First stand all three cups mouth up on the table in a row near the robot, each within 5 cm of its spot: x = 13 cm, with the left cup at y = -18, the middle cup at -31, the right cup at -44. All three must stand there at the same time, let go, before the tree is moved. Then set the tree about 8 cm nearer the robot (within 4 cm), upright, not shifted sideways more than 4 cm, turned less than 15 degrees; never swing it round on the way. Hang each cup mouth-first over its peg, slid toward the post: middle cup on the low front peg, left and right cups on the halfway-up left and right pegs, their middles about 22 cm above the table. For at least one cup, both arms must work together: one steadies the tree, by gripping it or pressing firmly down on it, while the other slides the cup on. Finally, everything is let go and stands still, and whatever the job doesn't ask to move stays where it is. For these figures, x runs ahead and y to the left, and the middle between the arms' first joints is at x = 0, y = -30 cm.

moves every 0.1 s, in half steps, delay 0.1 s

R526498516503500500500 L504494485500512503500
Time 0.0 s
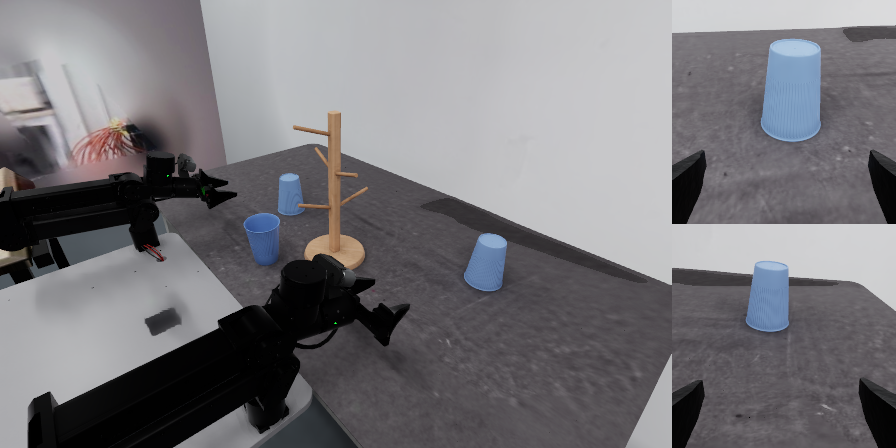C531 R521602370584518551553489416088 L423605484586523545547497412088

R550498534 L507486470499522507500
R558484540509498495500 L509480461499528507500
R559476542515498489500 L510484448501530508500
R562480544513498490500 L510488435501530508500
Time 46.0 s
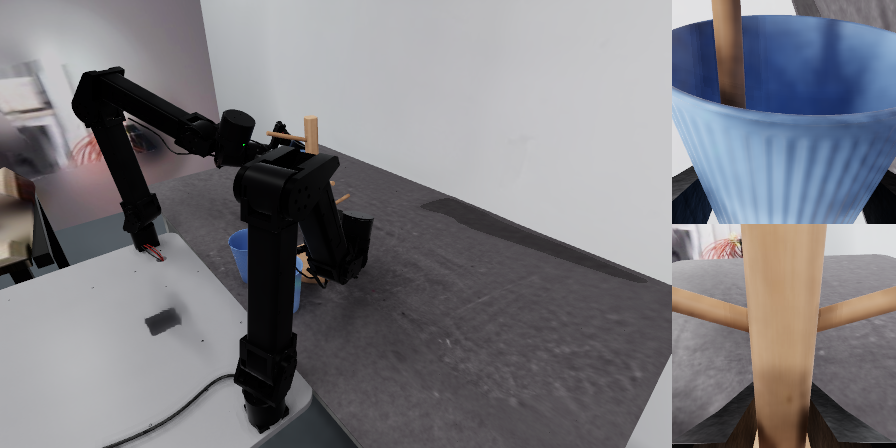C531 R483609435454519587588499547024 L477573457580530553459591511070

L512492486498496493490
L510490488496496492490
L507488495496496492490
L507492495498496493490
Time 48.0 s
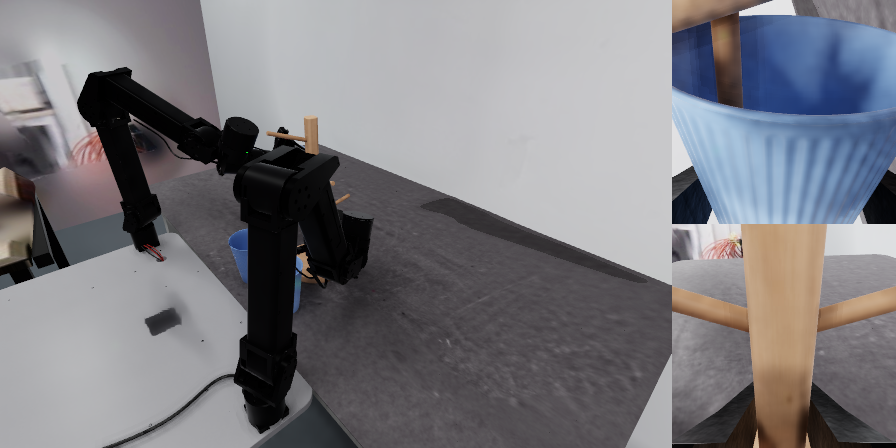C531 R483609435454519587588499547024 L479575453579529554460591510070

L508492494498500493490
L509496492
L508494494
L506494492
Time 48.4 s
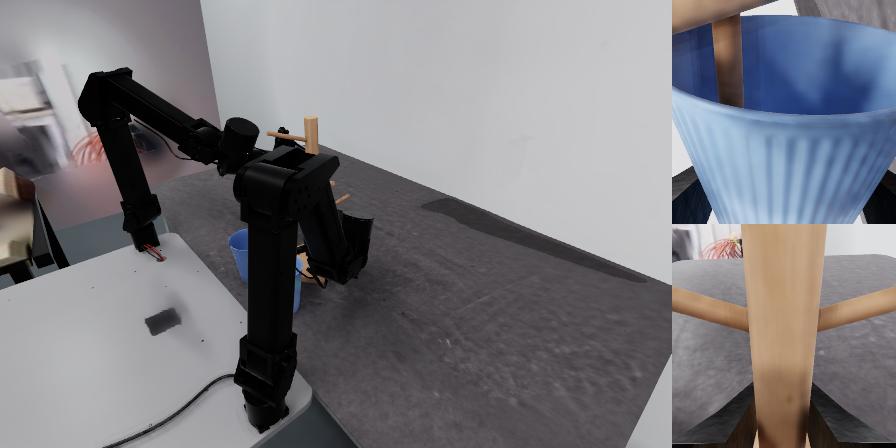C531 R483609435454519587588499547024 L479575453579528555460591510070

L506496492498502496519
L506498492498502496519
L505498494498502496513
L504496498
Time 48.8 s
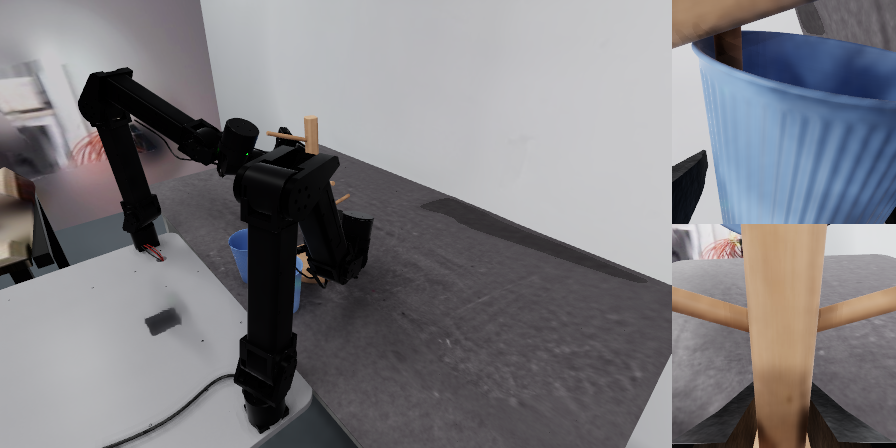C531 R483609435454519587588499547024 L479575452579529554460591510087

L487488494
L469482487
R502500501500500500527 L448472488
R500500500500500500527 L435470490498496496500
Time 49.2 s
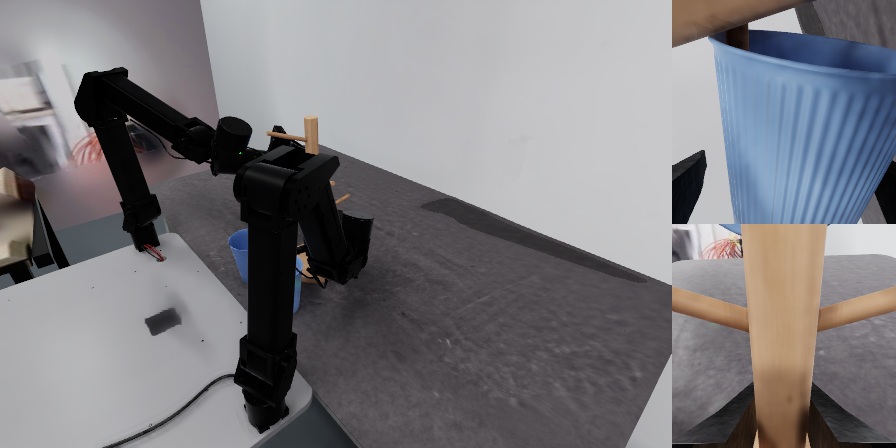C531 R483609435454519587588499547024 L477574451580528553461591511087

R500496500500500500521 L449476496498496496500
R503484505 L460492498483502499500
R503482505 L460504498469506503500
R518478491506500502500 L458512494461512504500
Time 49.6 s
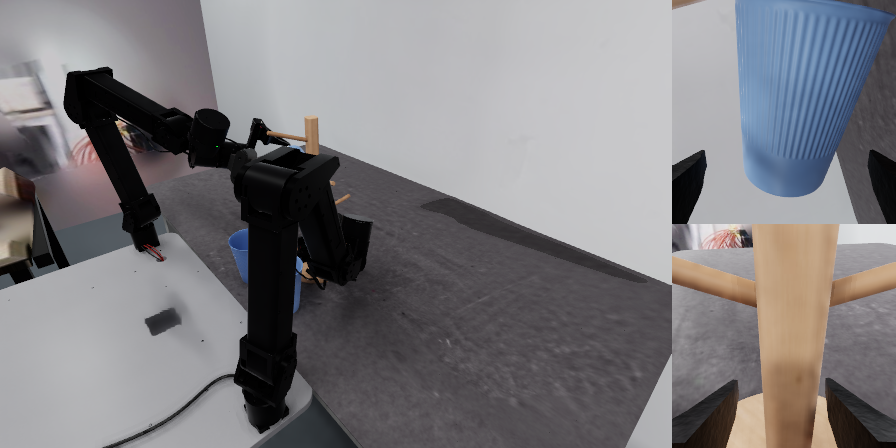C531 R482612434454522586588500547049 L467570449580530552461592508087

R533474476506500502500 L461518494459512502500
R545468459506500502500 L468520492462512502500
R545468449 L472520490463510503500
R536472457 L481514492470508501500
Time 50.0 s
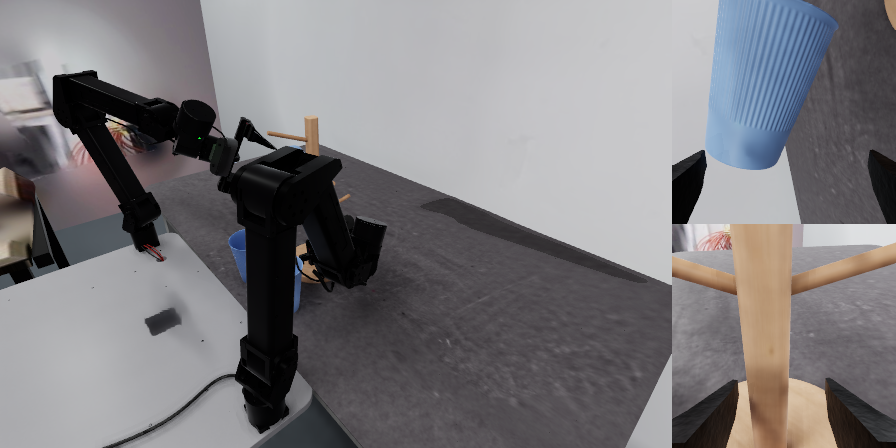C531 R488610430455522587589499546049 L458573448583544536457590490087

R524478450498492499538 L482516493472508500500
R520476439495488493538 L481518492470508501500
R516478438494486495524 L484516492472508500500
R504482433494486495506 L485518490472510500500
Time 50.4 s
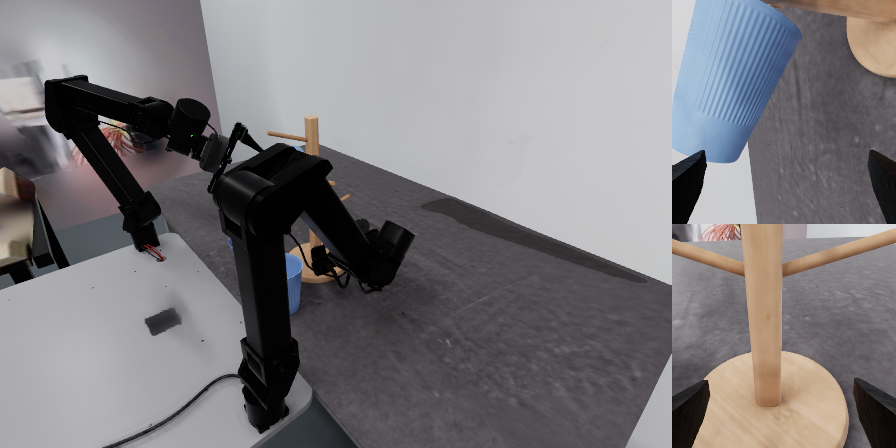C531 R495608418454526585588499548084 L453578447583552521453585475087

R501480428492486494500 L485520490469510500500
R500478432495486493500 L488516490472510500500
R492480431497486495500 L489518488472510500500
R488482427495486493500 L487522487469510500500
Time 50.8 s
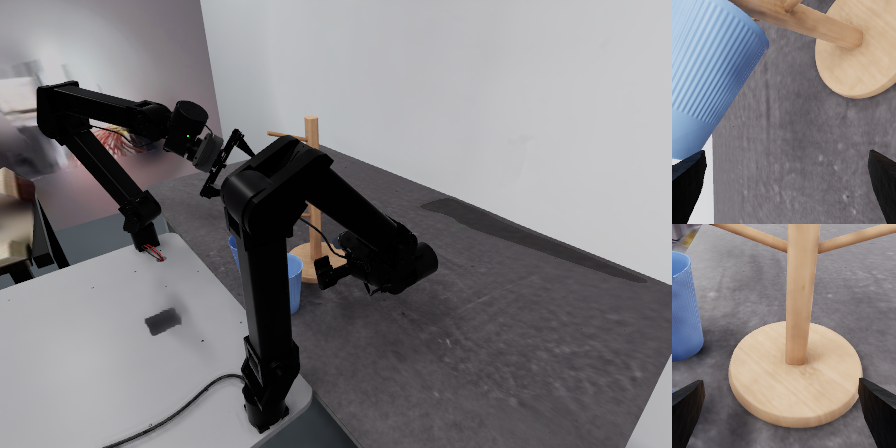C531 R496607405448534578583499556087 L449583446582557507449578464087

R489482436495488493500 L490518487472508500500
R480488436495488493500 L492516488472510500500
R473492436494486492500 L492518488470510498500
R472494440494486495500 L493516486471510497500
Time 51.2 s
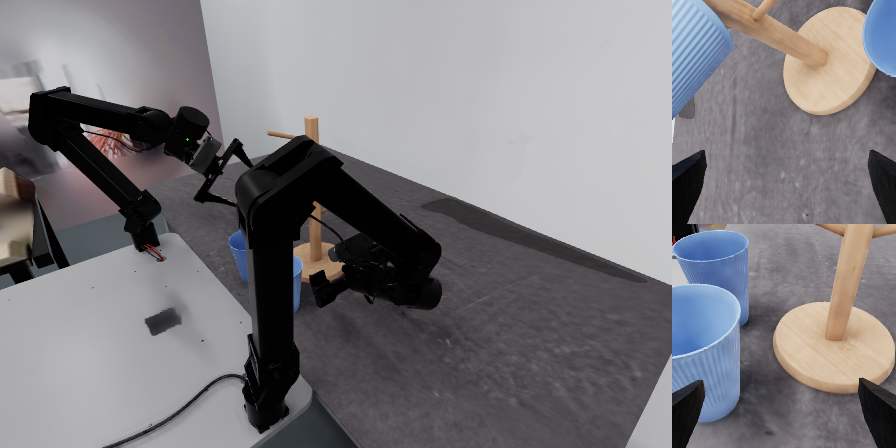C531 R493606393443539573578499562087 L446588445580560494444570455087

R462506452494486498500 L494516485471510497500
R451520462494484498500 L496518486470512498500
R455522470496486499500 L495516488473510498500
R480508486498494499500 L494520485467512499500
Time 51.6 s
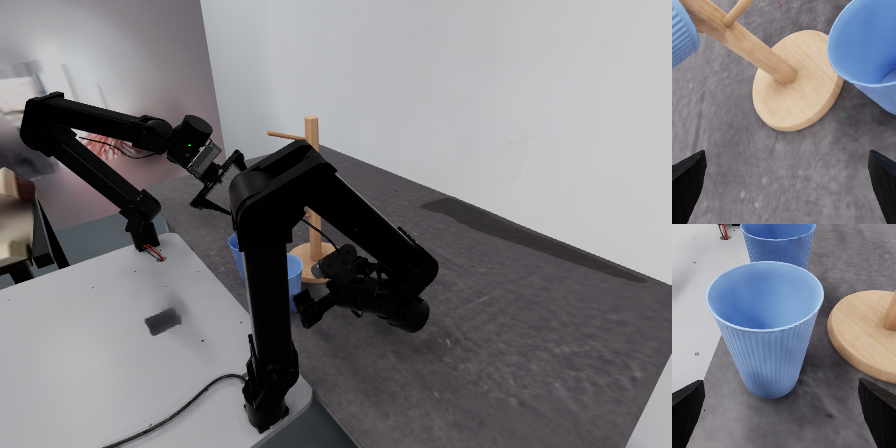C531 R484609382435543563569500572087 L443594443577559476439558446087

L493526484462514499500
R506494502 L494530479459516499500
R506494502 L494528479460516498500
R506494502 L497526482460516498500
